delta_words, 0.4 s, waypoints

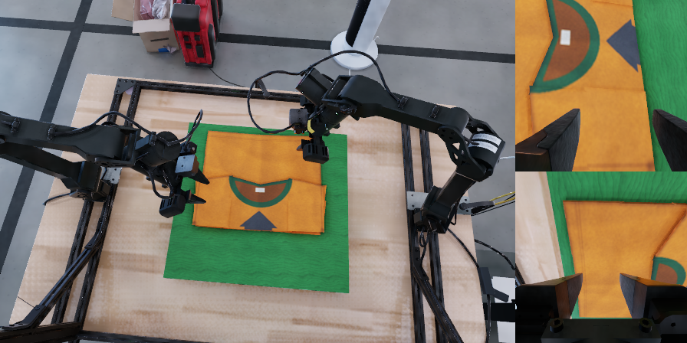R 123 821 398, -38 92 -2, 0 -2 -100, 46. L -121 791 247, 66 72 -19, -8 -18 -98, 47. Camera 971, 1 94 35, 100 -1 0

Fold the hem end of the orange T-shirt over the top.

R left 48 down 22 away 30 cw 4 tipright 5 open 1 L left 52 up 16 near 30 tipaway 12 ccw 8 tipright 13 open 1
